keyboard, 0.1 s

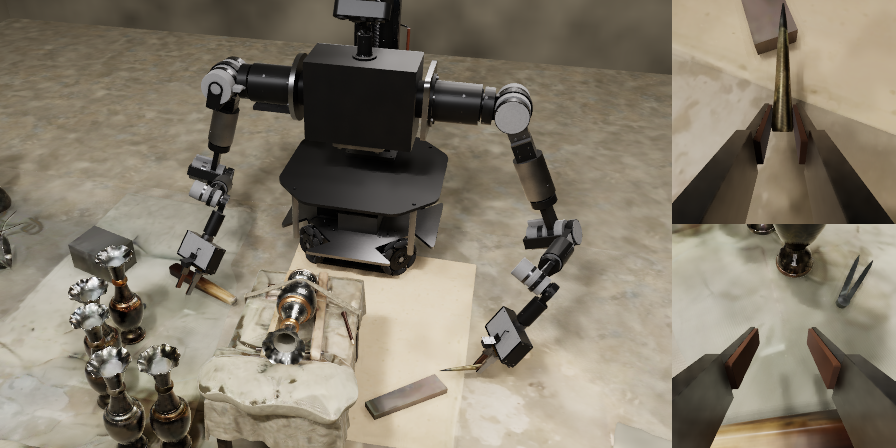R -470 1341 1611, -43 77 -48, -75 -1 66, 42. L 396 1371 1311, -53 84 -7, -13 0 99, 17. Camera 1426, 0 56 83, 100 0 0

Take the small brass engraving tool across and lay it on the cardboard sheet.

R> a25 f4 w2 k1 e7 j1 x1 L> d19 f5 s15 q1 x17
